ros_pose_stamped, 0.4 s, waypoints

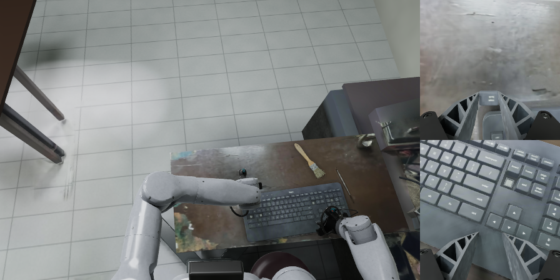R 241 -459 29, 31 16 -94, 45 -89 0, 29. L 382 -136 66, 35 -3 -94, 9 -99 6, 24. Camera 76 21 1251, 40 -2 -91, -2 -100 1
right_pose: {position: {x: 0.2414, y: -0.4590, z: 0.0287}, orientation: {x: -0.957, y: -0.229, z: -0.173, w: 0.044}}
right_gripper: {position: 0.0285}
left_pose: {position: {x: 0.3817, y: -0.1360, z: 0.0656}, orientation: {x: 0.983, y: 0.048, z: 0.176, w: 0.023}}
left_gripper: {position: 0.0241}

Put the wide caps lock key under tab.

right_pose: {position: {x: 0.2404, y: -0.4590, z: 0.0267}, orientation: {x: -0.957, y: -0.229, z: -0.171, w: 0.042}}
right_gripper: {position: 0.0309}
left_pose: {position: {x: 0.2763, y: -0.1709, z: 0.0569}, orientation: {x: 0.984, y: 0.056, z: 0.171, w: -0.002}}
left_gripper: {position: 0.0193}
